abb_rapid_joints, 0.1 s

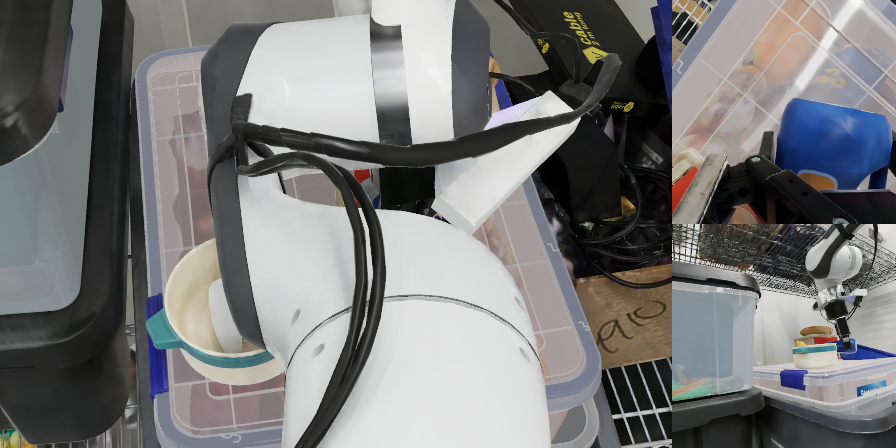R joints -8 28 2 -77 -9 99 -49, 668 -117 299, -10 -12 -99, -70 71 -2, 75. Camera 147 4 1030, 62 -5 -79, -8 -100 0
MoveAbsJ [-8.1,27.8,1.6,-76.6,-8.9,99.5,-49.4], vmax, fine, tool0;
g_MoveTo 75.5;

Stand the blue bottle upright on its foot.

MoveAbsJ [-13.1,19.2,2.6,-90.4,-0.3,112.5,-55.1], vmax, fine, tool0;
g_MoveTo 35.3;
